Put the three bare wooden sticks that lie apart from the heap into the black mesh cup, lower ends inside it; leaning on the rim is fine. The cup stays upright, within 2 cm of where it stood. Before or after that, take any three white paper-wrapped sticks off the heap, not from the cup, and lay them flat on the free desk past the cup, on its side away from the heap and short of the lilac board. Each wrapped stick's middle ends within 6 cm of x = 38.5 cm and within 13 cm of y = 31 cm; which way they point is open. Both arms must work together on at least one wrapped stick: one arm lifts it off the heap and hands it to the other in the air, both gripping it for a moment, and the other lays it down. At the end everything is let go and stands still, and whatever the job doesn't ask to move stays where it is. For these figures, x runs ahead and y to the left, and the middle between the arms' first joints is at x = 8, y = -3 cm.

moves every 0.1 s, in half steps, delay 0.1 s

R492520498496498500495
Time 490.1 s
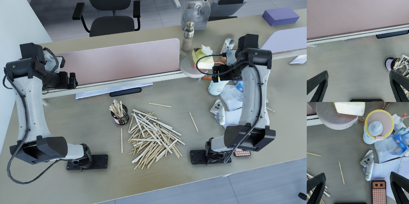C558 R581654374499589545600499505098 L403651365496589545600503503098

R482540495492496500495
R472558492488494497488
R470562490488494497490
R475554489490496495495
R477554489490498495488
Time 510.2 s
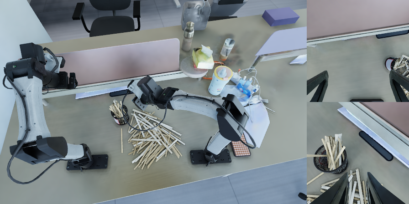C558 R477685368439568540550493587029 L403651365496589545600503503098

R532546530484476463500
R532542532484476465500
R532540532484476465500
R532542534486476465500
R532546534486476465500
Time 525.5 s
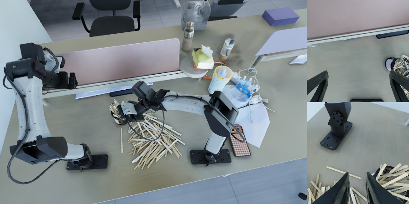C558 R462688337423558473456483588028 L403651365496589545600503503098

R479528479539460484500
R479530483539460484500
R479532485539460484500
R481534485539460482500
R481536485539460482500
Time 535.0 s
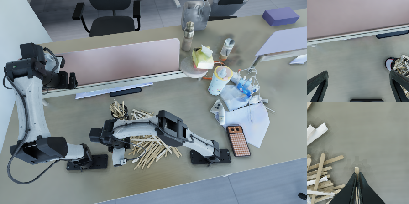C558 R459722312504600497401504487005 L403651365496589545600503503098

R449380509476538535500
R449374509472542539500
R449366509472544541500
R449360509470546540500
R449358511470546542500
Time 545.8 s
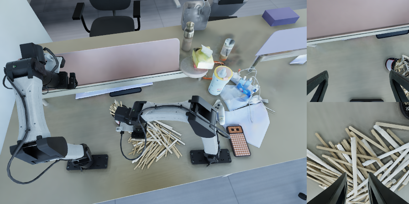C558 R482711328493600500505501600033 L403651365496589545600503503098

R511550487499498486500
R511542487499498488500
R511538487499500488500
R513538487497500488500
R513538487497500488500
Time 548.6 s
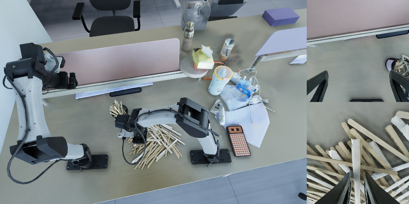C558 R484724327500600499504501600021 L403651365496589545600503503098

R500500498500500500494
R498498500500500500494
R498498500500500500494
R498498500500500500495
R498498500500500500495
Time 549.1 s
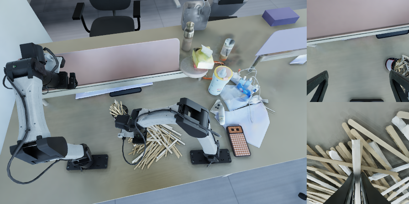C558 R484724327500600499504501600010 L403651365496589545600503503098

R498498500500500500495
R498498500500500500495
R498498500500500502495
R496498500500500502495
R498498500500500500507
hold
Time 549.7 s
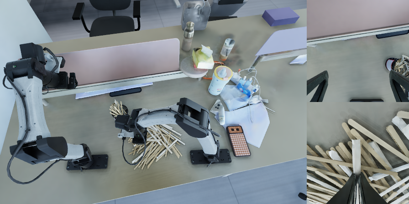C558 R484724327501600499504501600007 L403651365496589545600503503098

hold
R496498502
R496498502
hold
R496498502
hold
R498486500
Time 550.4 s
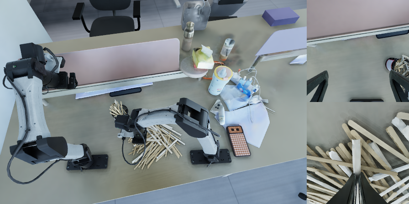C558 R483724327500600499504501600007 L403651365496589545600503503098

R500476500
R498458502
R498442502502502504500
R496434508502510508500
R497428514501518510500
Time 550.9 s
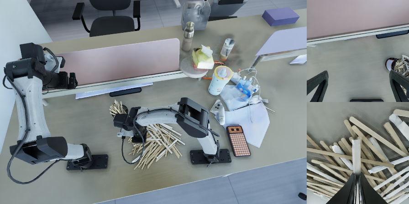C558 R484720326504600498505501600007 L403651365496589545600503503098

R499428520503532510500
R500430528503542512500
R506440538503552512500
R512446541503556510500
R514448541503558510500 L518508493502502500500
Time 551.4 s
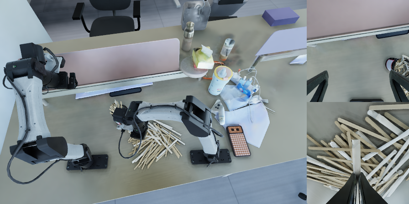C558 R486712329504600498525501597007 L403651365496589545600503503098

R512450541503558510500 L537516488504504498500
R512452541505554510500 L559526477506506498490
R512456537505550510500 L568530472508504498490
R510458531503544510500 L562528471508502498495
R510460531503540510500 L560530473508498498493
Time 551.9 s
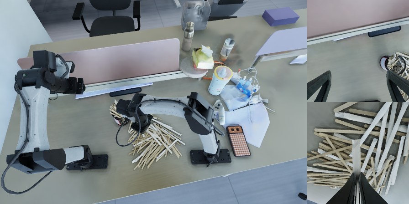C558 R489709335504600498555499584007 L413655362501587549600501496088

R510460533503540510500 L559534475506498498493
R510460533505540510500 L564538471506498498500
R507462524505530510500 L539526480504494500500
R509462525505530510500 L537526482506492500492
R511462527503532510500 L545528482508494500492
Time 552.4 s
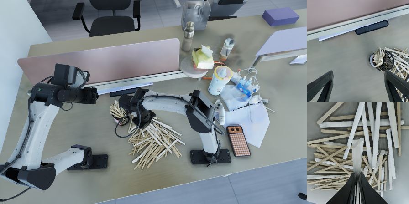C558 R491708339504600498572499570007 L428661357506585553599500490080

R512462533503536510500 L559536475508496500500
R509464527505528510500 L535524484506492500500
R509464525506528508500 L533524488508488500492
R511464525504530508500 L543528486510492499492
R512464531505536510500 L557534479510494499500
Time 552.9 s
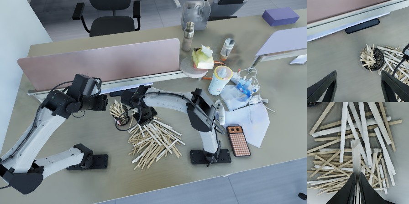C558 R492706343504600498583498556007 L440667352509583555599500485068

R511468527505528510500 L533524486508490500500
R511468525506530508500 L535522490510490501493
R513466525504532508500 L545526490512492501493
R514466531506536508500 L559534483512496501500
R511468527506528508500 L537526490508492500500
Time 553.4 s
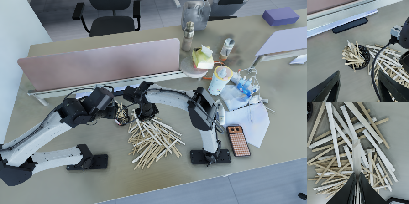C558 R494705347503600498592498540007 L453672347513579559598498480060

R511468525506528508500 L536528492508490500492
R513468527506532508500 L547528489512494501492
R514468531506536508500 L561534483512498501500
R513470527504528508500 L539526490510494501500
R513470525504528506500 L538526492510494501492
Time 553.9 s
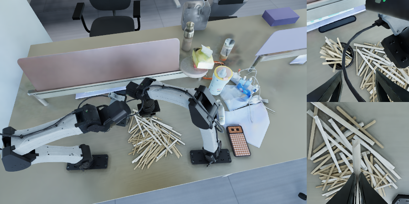C558 R496704351503600498597498523007 L466678343516577561597498477053

R513472527504532506500 L549528489512496501492
R512472531506536506500 L563532483514500501500
R511476525504528506500 L539528488512496503500
R513480525504530506500 L537528490512496503493
R515482527504532504500 L549528491514498501493
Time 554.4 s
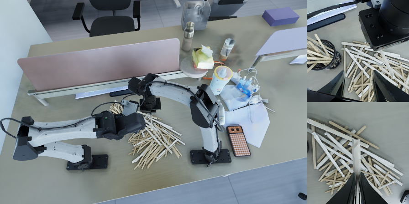C558 R498703355501600499600499506007 L478684339518575564597499475043

R516482531504536504500 L561536485514500501500
R518482533504540504500 L556540493514500503500
R518484533502542504500 L546534505512500501500
R518486529502538502500 L536530510512500503500
R513488523502528502500 L520522509510500505500
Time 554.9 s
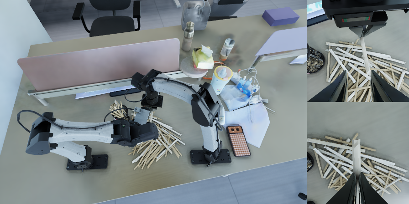C558 R500701359500600500599500484007 L491691337521571567596497473039

R509494515502518502500 L509522513510500507495
R508496508500510502500 L503522516508500506495
R508496508500506500500 L499524520508500508500
R508496506 L495524520507500510500
R508496508 L493522522505500510500
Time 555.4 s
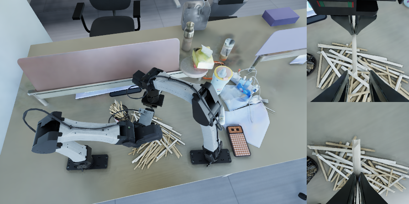C558 R501700361500600500597500476007 L495694338523570568596496472034

R506498506 L493522522505500510500
R504498502 L493524522505500510500
L495526520503500510500
L491522516503500510500
L489516509503500510500
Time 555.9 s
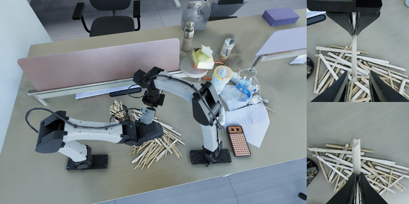C558 R501700362500600500597500474007 L496696341522569569596497472034

L490512507504500508500
L490512507504500508500
L490512507504500508500
L490512507504500508500
L492510508502500506500
L494504506
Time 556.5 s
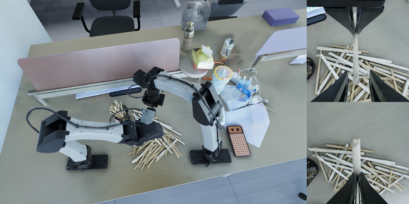C558 R501700362500600500597500474007 L495698341521569569596499472034

L496500504
hold
hold
hold
L500500500502500500495
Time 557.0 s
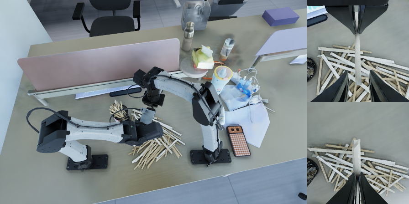C558 R501700362500600500597500474007 L495698342520569569596501472034

L500500500500500500495
L500498500500500500494
L500498500500500500494
L500500500500500500494
L500498500500500500494
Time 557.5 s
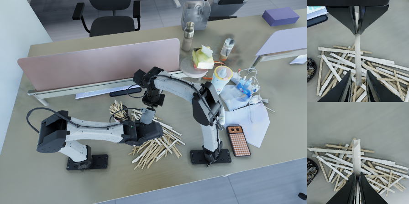C558 R501700362500600500597500474007 L495698342520569570596501472024

L500500500500500500494
L500500500500500500494
L502498500500500500494
L500498500500500500494
L502498500500500500495
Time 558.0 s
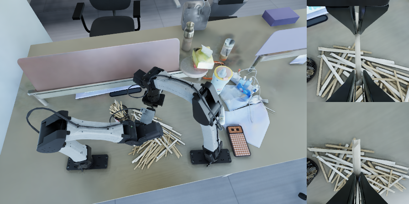C558 R501700362500600500597500474007 L495698342520569570596501472012

L502498500500500500495
L500500500500500500495
L502498500500500500495
L502500500500500500495
L502500498500500500495
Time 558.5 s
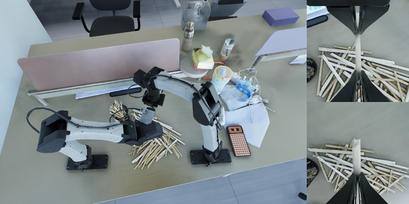C558 R501700362500600500596500474007 L495698342520569570596501472007

L502500498500500500507
hold
hold
hold
R500500500500500500523
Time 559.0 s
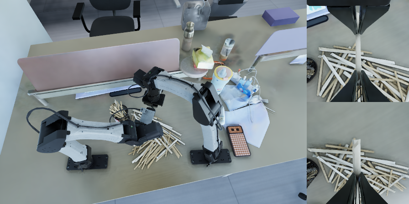C558 R501700362500600500596500474007 L495698342519569570596501472008

R500500500500500500523
R500500500500500500512
L502494500
L502494500
L502494500
L502494500
L502494500
L502494500
L502496500
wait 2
R502484500
R504468498
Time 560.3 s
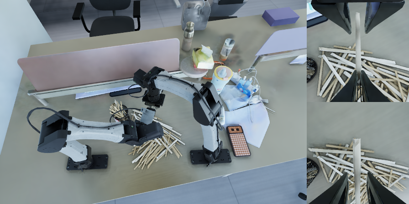C558 R502700361500600500596500474030 L495699342519569570596502472008

R518446503 L484486503
R525428511506500508500 L465474508
R549430515508500508500 L445462511
R561440515507500510500 L429466514
R568454510506498506500 L423480512498504508500
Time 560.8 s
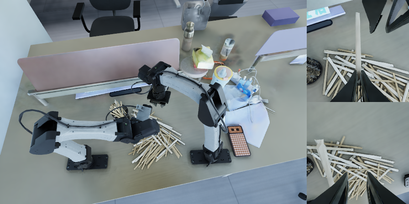C558 R510691361501600499596498473030 L490691344521567571596498474008

R576474500 L421490510497506510500
R578484498 L421492510497508512500
R584486499 L417492509495508512500
R560488501 L440502505495508512500
R560488499 L442508503495510512500
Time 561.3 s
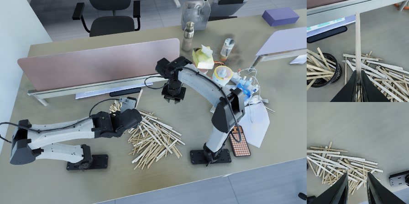C558 R526685361500600501596501472030 L475682347521566572597496475008

R566490498 L434512504495510514500
R582488499 L419508508495510512500
R558488499 L442508503495510510500
R528494500500494500500 L444518501495512512500
R506502500498494500500 L436526502493512514500
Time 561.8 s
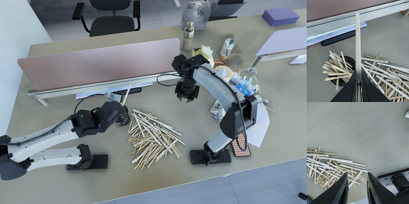C558 R539681361499600501596501472030 L462677350521565573597496476008

R502506500 L422526506493512514500
R502506500 L450522499493514512500
R502506500 L456534498491518514500
R502504502 L448544501491518514500
R502504502 L432548504491516512500
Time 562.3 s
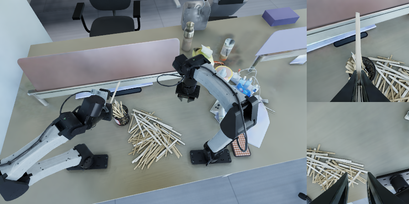C558 R540681361499600501597501474030 L446676353519564574597497478008

R502504502 L438554503491520510500
R500504500 L448562503492524508500
L458566504494528506500
R500504500 L468572502496530504500
L476580503496530502500
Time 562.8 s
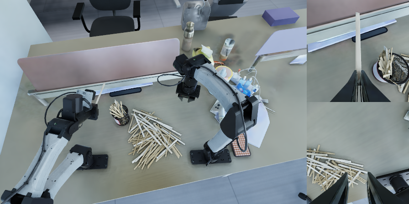C558 R540681361499600501597501474030 L427683357512566574598502483008

L480584501496530502500
L486590501496528500500
L490596501496526500500
L492604498494524498500
L502578492494520498500
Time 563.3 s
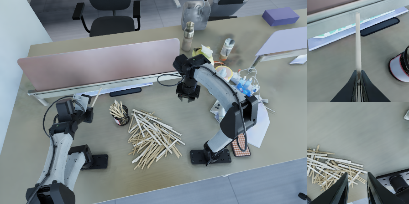C558 R540682361500600501597501474030 L418697360514566574597504478008

L505578490494518496500
L502576496498516496500
L500588492494514496500
L507576484492514496500
L511562485494512496500
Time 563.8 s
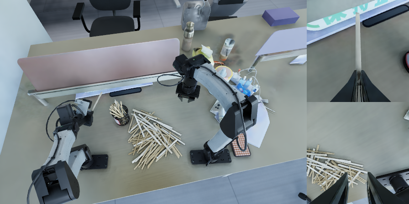C558 R540682361500600501597501474030 L414710361516567572597505474008

L513552487498512496500
L515554485496510496500
L515550483494510494500
L515544483494508494500
L515540485496508494500
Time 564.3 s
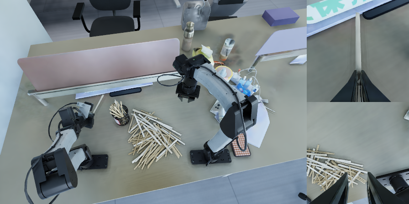C558 R540682361500600501597501474030 L413717362517567572596505473008

L515538483496508494500
L515540483496508494500
L515536483496508496500
L515530481494508496500
L515524481496508496500
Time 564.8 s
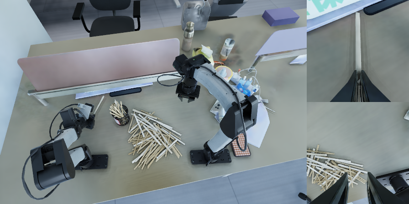C558 R540682361500600501596501474030 L413721362517568572596505472008

L515520481496508496500
L515520483496506494500
L517520483496506494500
L517520483496506494500
L513514487498506496500
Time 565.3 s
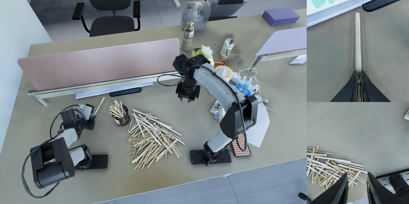C558 R540682361500600501596501474030 L414722361518568571596504471008

L508506492
L504502496
hold
hold
L500500500500500500520
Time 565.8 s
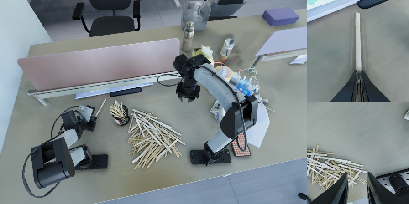C558 R540682361500600501596501474030 L415723360521568570595502469008

L500500500500500500520
L500500500500500500511
hold
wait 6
L498490498
L498478498
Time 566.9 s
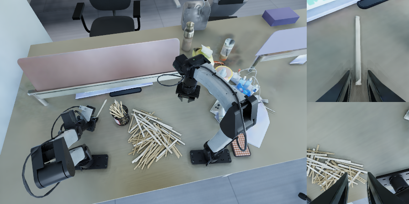C558 R540682361500600501596501474030 L415723359521568570595502469027

L500460496
L498436504506502504500
L502426504510508509500
L510428499511516513500
L531444482509526517500
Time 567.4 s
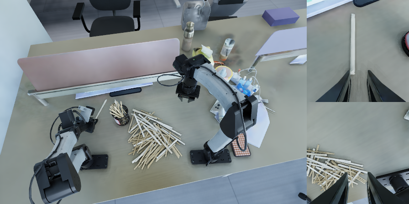C558 R540682361500600501596501474030 L417718355523572566595500468027

L545452474509536521500
L560464467507544524500
L562468467509546527500
L537472482509530523500
L535474484509526523500
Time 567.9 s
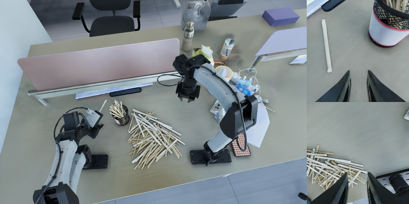C558 R540682361500600501596501474030 L428715346532574559583508444027

L545476476505530524500
L535476484505522518500
L535474484505518518500
L545474478503522518500
L535474486503514514500
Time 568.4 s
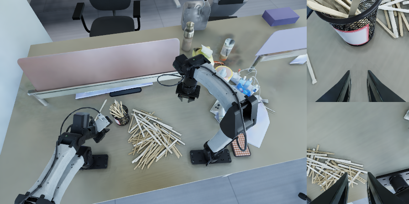C558 R540682361500600501596501474030 L439715339537578550563518425027

L533474488503512514500
L545480480501516518500
L537480486501512514500
L539480490503510516500
L551476491505516516500
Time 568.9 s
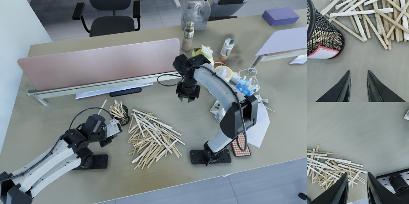C558 R540682361500600501596501474030 L450714332539583540543522412027

L544474494505512510500
L548474495505514510500
L561472489505520512500
L552472495505516510500
L556474493505518510500
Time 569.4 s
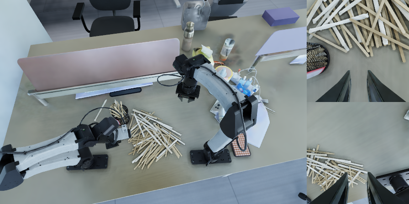C558 R540682361500600501596501474030 L460714326536589530522523405027

L569474490505524510500
L560474493506520506500
L563474489506524508500
L573474484505532512500
L565472490506526506500
